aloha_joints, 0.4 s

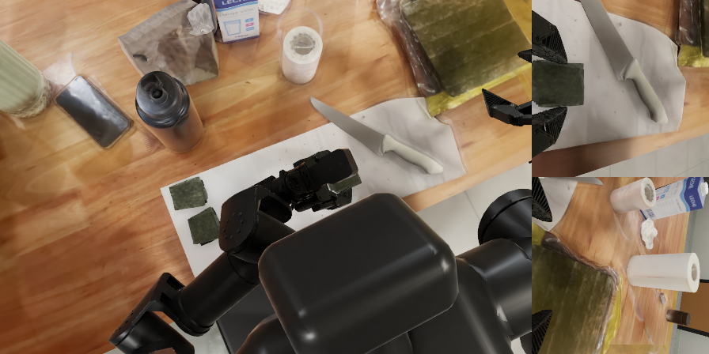R joints 34 -9 -59 -139 -4 44 72, 271 -454 155, 76 28 -59, 35 -94 1, 95. L joints -14 17 -65 -129 -27 70 -54, 215 -150 18, -1 -64 -77, -100 2 0, 52. Camera 136 55 1020, 14 -6 -99, -40 -91 0
[-0.246, 0.296, -1.134, -2.246, -0.475, 1.218, -0.945, 0.55, 0.585, -0.150, -1.026, -2.419, -0.062, 0.767, 1.265, 1.00]

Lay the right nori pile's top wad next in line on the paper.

[-0.245, 0.294, -1.135, -2.245, -0.476, 1.218, -0.944, 0.48, 0.585, -0.150, -1.026, -2.419, -0.062, 0.767, 1.265, 1.00]
